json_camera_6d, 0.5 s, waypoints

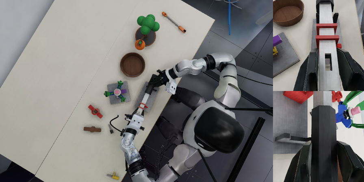R 77 -33 979, -76 40 51, -64 -35 -68, 31. L 16 95 975, 36 -75 56, 91 41 -2, 20. Camera 1083, 0 -4 -100
{"right": {"position": [0.077, -0.033, 0.979], "rotation": [0.088, 0.847, -0.524, -0.641, -0.354, -0.680], "gripper": 0.031}, "left": {"position": [0.016, 0.095, 0.975], "rotation": [0.213, -0.516, -0.830, 0.910, 0.414, -0.025], "gripper": 0.020}}

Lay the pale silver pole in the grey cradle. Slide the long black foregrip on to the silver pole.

{"right": {"position": [0.071, -0.015, 0.978], "rotation": [0.098, 0.848, -0.521, -0.641, -0.346, -0.685], "gripper": 0.020}, "left": {"position": [0.016, 0.095, 0.975], "rotation": [0.213, -0.515, -0.831, 0.910, 0.415, -0.024], "gripper": 0.007}}
